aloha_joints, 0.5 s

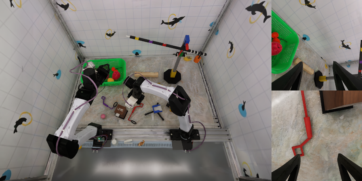R joints 54 115 94 -62 -8 -93, 222 44 88, -3 18 -98, 53 84 14, 56. L joints -16 58 55 -12 -1 -60, 345 214 327, 94 -24 -25, 9 -54 84, 45. Camera -177 1 945, 50 4 -87, 1 -100 -4
[-0.274, 1.004, 0.956, -0.218, -0.009, -1.044, 0.47, 0.949, 2.000, 1.642, -1.080, -0.148, -1.632, 0.59]

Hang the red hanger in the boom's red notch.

[-0.274, 1.004, 0.955, -0.218, -0.009, -1.044, 0.47, 0.999, 2.134, 1.806, -1.289, -0.128, -1.673, 0.58]
